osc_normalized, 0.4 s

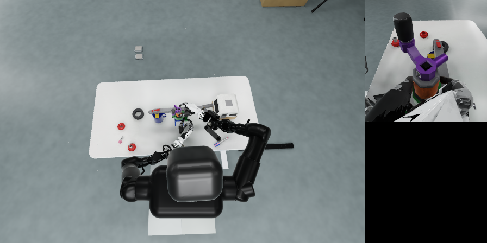R 442 37 197, -5 87 -50, 100 5 0, 39, tips -17 115 200, -17 170 214, -29 117 165, -49 121 160, -70 124 156. L 416 -9 136, 100 8 0, 8 -99 11, 18, tips 20 110 206, 22 160 209, 30 114 158, 51 119 153, 72 125 149. Camera 2 26 1207, 35 -1 -94, 0 -100 1

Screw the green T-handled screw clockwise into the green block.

[0.000, 0.000, 0.000, 0.000, 0.000, 0.000, 1.00, 0.000, 0.000, 0.000, 0.000, 0.000, 0.000, 0.000, 0.000, 0.000, 0.000, 0.000, 0.000, 0.000, 0.000, 0.000, 0.002, 0.001, 0.002, 0.332, 0.026, -0.003, 1.00, 0.000, 0.000, 0.000, 0.000, 0.000, 0.000, 0.000, 0.000, 0.000, 0.000, 0.000, 0.000, 0.000, 0.000, 0.000]
